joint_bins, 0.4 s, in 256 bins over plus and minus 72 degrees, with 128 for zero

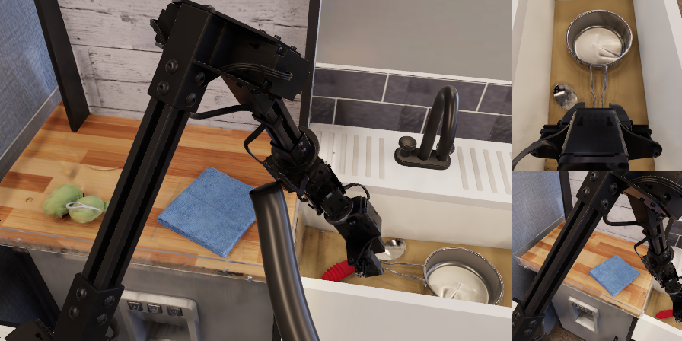R joints -28 43 21 -72 31 128, 286 -238 78, -2 -57 -82, -100 3 1, 29. Camera -121 -158 618, 70 13 -70, 18 -98 0

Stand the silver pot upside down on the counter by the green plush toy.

126 132 126 125 127 130 138
